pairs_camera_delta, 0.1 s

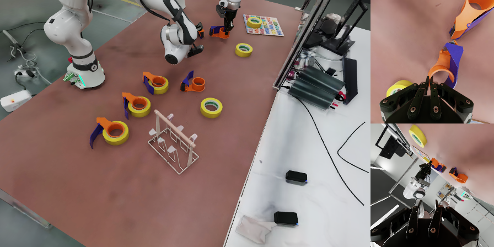R 71 -576 1227, 41 -72 56, -73 10 67, 42. L 295 -651 1488, -6 60 80, -20 -79 58, 8. Camera 873, 6 -59 -80

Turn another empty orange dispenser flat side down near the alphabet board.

R: rotation rx=+0.1 ry=+0.0 rz=-0.1 grip=+1 | L: position x=-1 y=+4 z=+8 rotation rx=+0.5 ry=+0.5 rz=+1.4 grip=-7
